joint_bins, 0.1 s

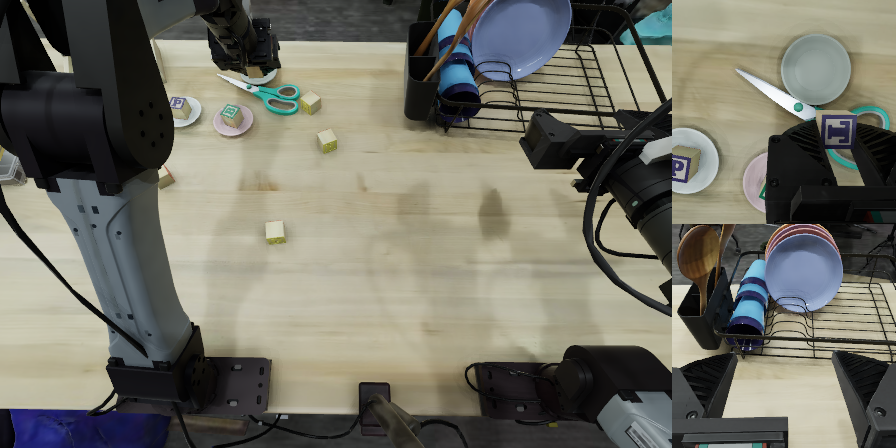R joints 1 35 22 -3 0 0, 309 -244 221, 97 1 -25, 1 -100 0, 92. L joints -4 128 105 -38 -3 -6, 558 222 70, 49 2 -87, 6 -100 1, 28. Camera 20 56 526, 41 1 -91, 2 -100 0

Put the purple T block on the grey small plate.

128 128 128 128 128 128 253 128 134 137 125 128 128 60
